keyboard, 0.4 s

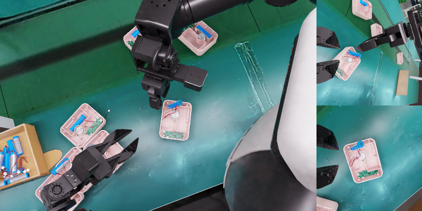R 9 826 169, 8 96 -25, -40 -20 -90, 32. L -74 771 53, 64 52 57, 66 0 -75, 23. Camera 943, 0 98 18, 100 0 0

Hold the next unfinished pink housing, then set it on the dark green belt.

R> x1 L> d79 f16 w31 e14 l3
